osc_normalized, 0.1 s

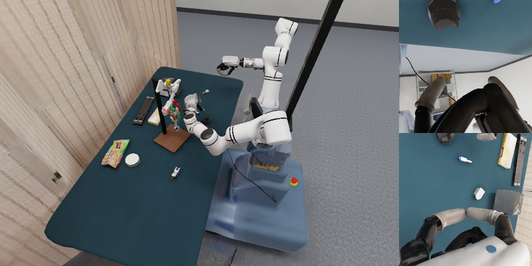R 283 -375 238, 48 30 -82, 84 9 53, 0, tips 15 98 107, 5 107 145, -8 77 94, -25 82 78, -43 76 77. L 357 -179 133, -67 -46 -58, 47 -87 15, 57, tips 24 87 128, 44 135 145, 34 76 79, 51 74 70, 61 81 51. Camera 133 785 1053, 15 -63 -76, -97 -24 0

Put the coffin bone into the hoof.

[0.000, 0.000, 0.000, 0.000, 0.000, 0.000, 1.00, 0.000, 0.000, 0.000, 0.000, 0.000, 0.000, 0.000, 0.000, 0.000, 0.000, 0.000, 0.000, 0.000, 0.000, 0.000, 0.017, 0.044, -0.103, 0.065, -0.002, 0.023, -0.29, 0.000, 0.000, 0.000, 0.000, 0.000, 0.000, 0.000, 0.000, 0.000, 0.000, 0.000, 0.000, 0.000, 0.000, 0.000]
